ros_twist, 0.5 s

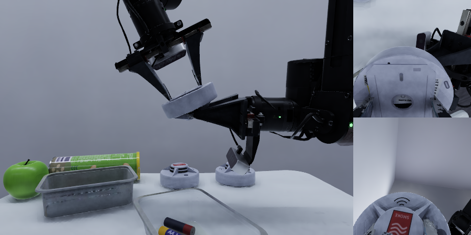R 343 -56 176, 8 100 3, -99 9 -14, 42. L 340 -30 220, 8 -41 -91, -3 -91 41, 51. Camera -46 -30 183, 100 3 -4, 3 -100 -2

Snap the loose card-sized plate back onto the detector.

right_twist: {linear: {x: -0.002, y: 0.001, z: 0.000}, angular: {x: 0.00, y: 0.00, z: 0.01}}
right_gripper: {position: 0.000}
left_twist: {linear: {x: 0.001, y: 0.001, z: 0.001}, angular: {x: 0.00, y: -0.01, z: 0.00}}
left_gripper: {position: 0.011}
